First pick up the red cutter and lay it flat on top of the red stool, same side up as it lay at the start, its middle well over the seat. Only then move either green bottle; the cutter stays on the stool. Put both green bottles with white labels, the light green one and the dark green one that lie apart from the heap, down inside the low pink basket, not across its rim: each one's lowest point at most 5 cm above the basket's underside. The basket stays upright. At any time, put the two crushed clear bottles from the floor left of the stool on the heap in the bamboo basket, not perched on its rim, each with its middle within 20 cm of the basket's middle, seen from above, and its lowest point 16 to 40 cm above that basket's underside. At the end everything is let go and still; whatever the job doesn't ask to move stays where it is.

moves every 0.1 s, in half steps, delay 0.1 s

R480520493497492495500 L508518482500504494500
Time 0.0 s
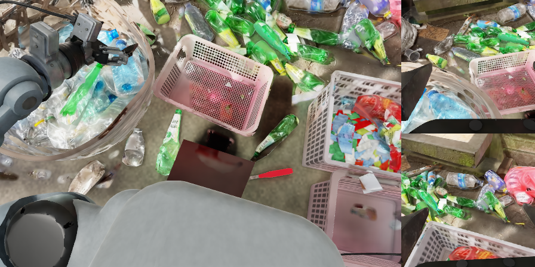C579 R645665323492556583599498511102e630628172 L453669342544559568584500445102e362625220

R460542488491484490500 L513536462500508485500
R446554483489480490500 L513552447499506482500
R448556482489478488500 L516552449499506482500e509472452
R448556480489478488500 L519552446498506484500e509472463
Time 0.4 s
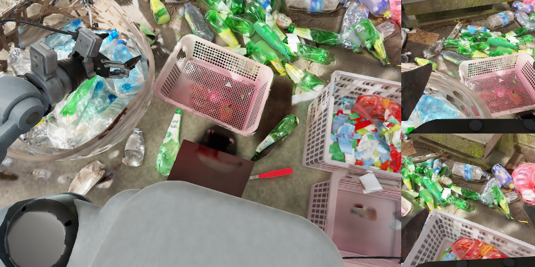C579 R638672320487561579597492522101e630627172 L455675336553552567581493441102e363623212

R448554480489480488500 L513554445498504486500
R446554481491480490500 L515550445500502485500
R446554481491480490500 L516548442500502485500
R447556478489480488460 L518544442500500485491
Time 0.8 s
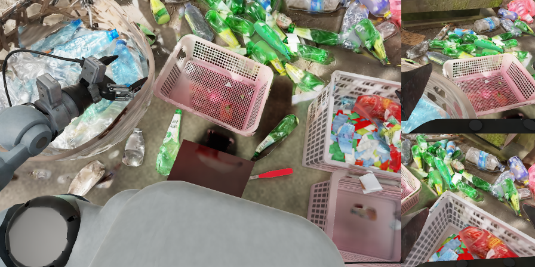C579 R629682317482567572592485536101e631626173 L459684326560544566578486439102e365619206

R447554478488478486460 L518544442500498485491
R447554476489478488460 L518542440499496488493e514508465
R447554476489480488475 L516540440499496490500e515512461
R446556475489480488486 L519532444499494490500
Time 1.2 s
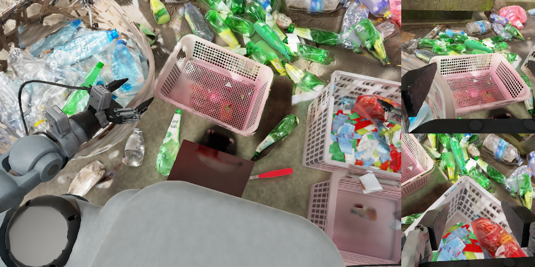C579 R619693313479574564584480550057e632623175 L462691315563538567577480439093e367619200

R447554476489480488494 L520534441498492490500
R448554474488480486500 L518538442494492493500
R448554474488480486500 L516542442491492496500
R447554472489480488500 L510546450490490501500
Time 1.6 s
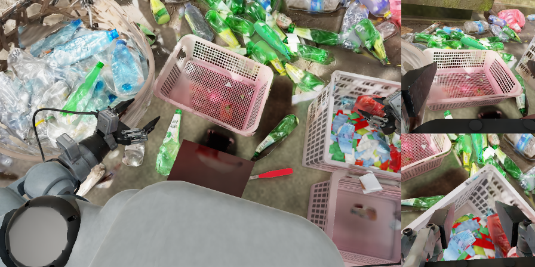C579 R610703308478580556574477563047e633619179 L465698304561536570579476443093e369620196

R449556472489480488500 L507548453488490503500e514514474
R449556472491480488500 L502552460486490503500e512518476
R449554470490480486500 L499556465485488506500
R448554468488480486500 L493562471482490511500
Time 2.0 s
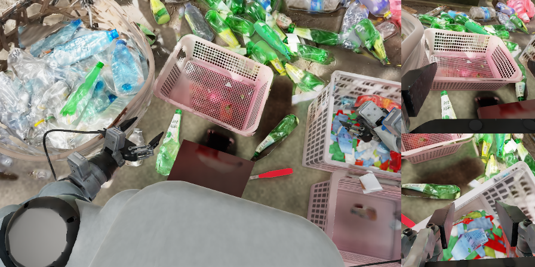C579 R601714304479586547563474574047e635614187 L466709295555544571583474451093e371622192

R449554470489480488500 L489564474480490511500
R451556469489480488500 L487562483480490511500
R452556465489480488500 L486562485480490511500
R454556464489480488500e502490564 L482562488481492513500
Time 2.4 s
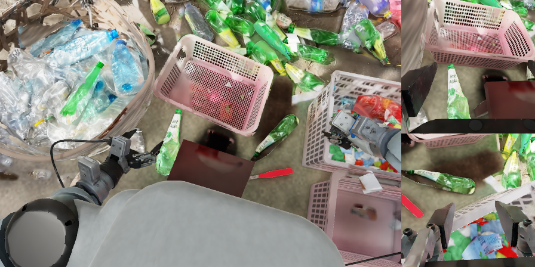C579 R591724299482590539550474583047e636609199 L463722290545558568589476461093e371626192

R456556464489480488500 L481562488481492513500
R456556466489480488500 L477562489483492515500
R458556465489480488500 L475562490484492517500
R464558464489480490500 L475562490482492517500
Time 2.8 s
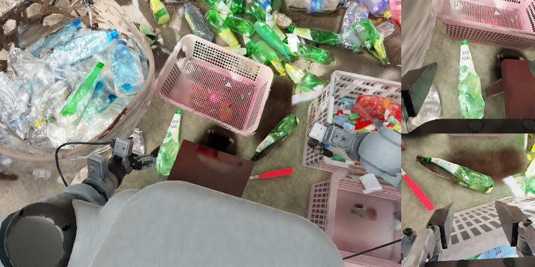C579 R583735292485594530536477591047e636607213 L458735288534571561593481470093e372634193

R468560463489480490500 L475560492484492517500
R474562461489480490500e479500588 L476560494486492516500
R476564463489482490500e474502591 L475562492484492517500
R482566461487482491500 L476562494486492518500
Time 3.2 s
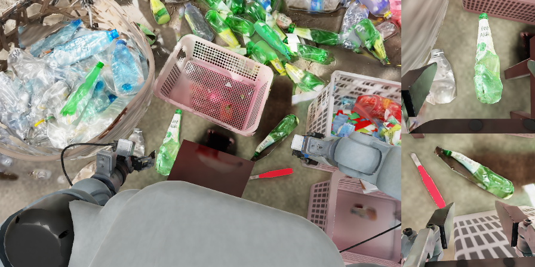C579 R577746286488597522521481596047e633607229 L452747286521582554597490477093e374644194

R482566461487482491500 L476562496488492518500
R482566463489482490500 L476562494488494518500
R483564465490480492500 L474562496490494517500
R483564467490480492500e460528576 L474562496490492517500e513548526
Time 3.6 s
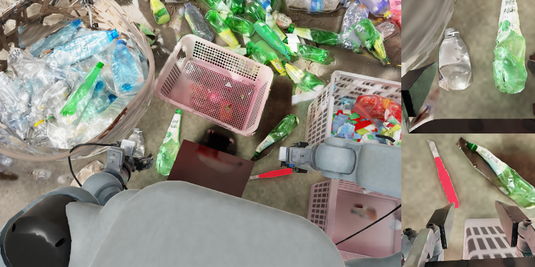C579 R573759279492599513507488599047e627612244 L446759284507588547598501482093e378655195

R485566467490482492500e452530578 L474564494490492517500e510544532
R494542477493488496500 L487538497496498509500
R499538482495490495500 L487536497496498507500
R498542486495488495500 L485538498494498508500
